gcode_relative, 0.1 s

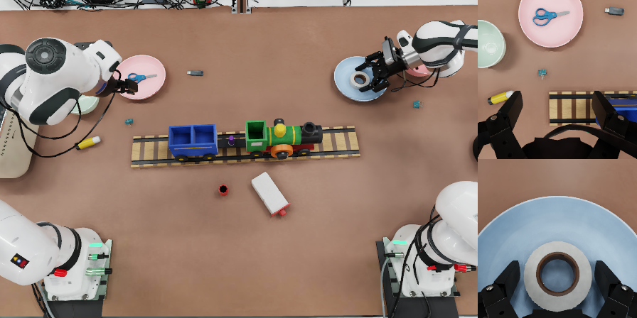R 615 -432 15, -1 70 -71, 100 2 1, 87. L 426 372 245, 38 1 -92, 3 -100 0, 87. Camera -94 16 1035, 36 1 -93, -1 -100 -1

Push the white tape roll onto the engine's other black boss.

T1 G91 G1 X-0.5 Y0.3 Z0.1 A-0.4 B-0.1 C-0.1 S47.2
T2 G91 G1 X0.0 Y0.0 Z0.0 A0.0 B0.0 C0.0 S87.6
